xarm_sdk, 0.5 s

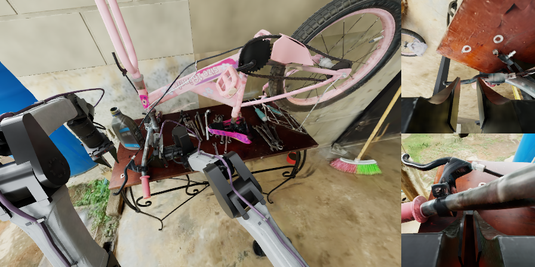R 379 305 17, -32 94 -7, 95 33 3, 11. L 330 409 89, 0 1 -100, 78 -63 0, 24. Camera 54 -2 558, 68 14 -72, 13 -99 -7
right.set_servo_cartesian([379.2, 305.0, 16.5, 156.8, -85.7, 132.2])
right.set_gripper_position(105)
left.set_servo_cartesian([329.7, 408.6, 88.8, -179.9, -0.4, 51.3])
left.set_gripper_position(236)

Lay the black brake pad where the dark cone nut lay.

right.set_servo_cartesian([375.6, 311.9, 17.7, 148.7, -85.2, 140.0])
right.set_gripper_position(0)
left.set_servo_cartesian([329.5, 408.4, 88.9, -179.9, -0.4, 51.3])
left.set_gripper_position(245)
